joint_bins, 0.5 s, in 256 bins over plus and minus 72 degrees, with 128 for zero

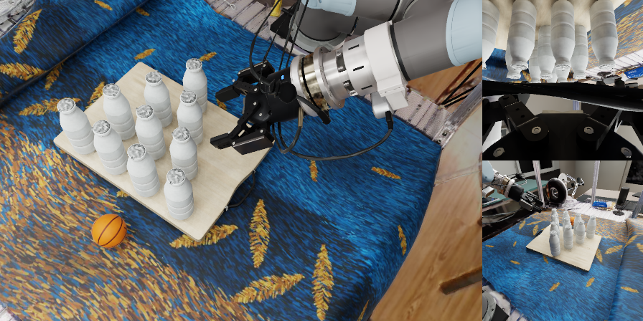R joints 26 -96 116 -121 -142 -102, 479 61 209, 46 -66 -60, 82 57 0, 87. Camera 783 312 765, -42 -27 -87, -62 79 6

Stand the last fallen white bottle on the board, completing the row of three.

done
